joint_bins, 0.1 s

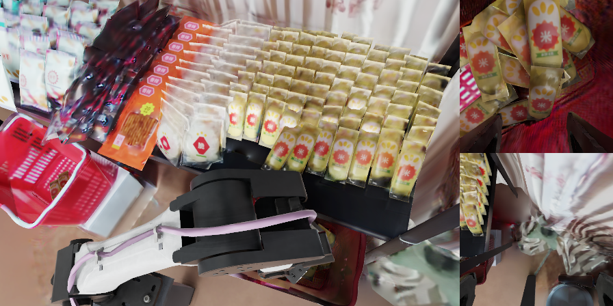R joints -12 74 90 -80 -6 -11, 270 -350 774, 45 1 -89, 1 -100 -1, 90. L joints -63 152 57 17 -6 -33, 169 12 249, 19 -14 -97, -50 -86 2, 49. Camera 62 17 1022, 39 27 -88, 30 -94 -15

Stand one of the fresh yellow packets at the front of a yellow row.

128 128 128 128 128 128 255 128 131 130 128 129 130 142
